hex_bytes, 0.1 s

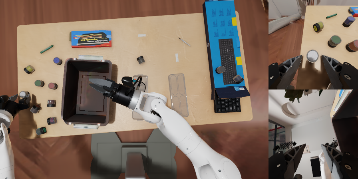R -150 625 73, -93 -8 37, -17 96 -21, 49. L -540 847 42, -5 80 60, 100 1 7, 55. Camera 875, 1 100 9, 100 -1 0

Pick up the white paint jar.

80080080080080080065B7FD8048047F880C7F2D27
